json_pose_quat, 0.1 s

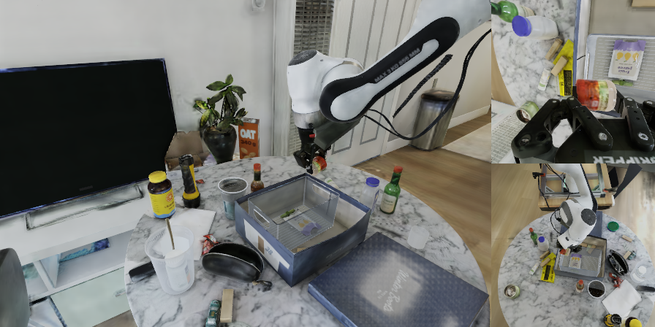R 628 -64 204, -1 -32 -95, 16 93 -32, 52. Camera 252 595 587, 65 -61 -45, -69 -72 -2
{"arm": {"position": [0.628, -0.064, 0.204], "rotation": [0.006, 0.081, 0.983, -0.162], "gripper": 0.052}}

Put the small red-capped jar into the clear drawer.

{"arm": {"position": [0.650, -0.054, 0.192], "rotation": [-0.011, 0.088, 0.982, -0.166], "gripper": 0.012}}
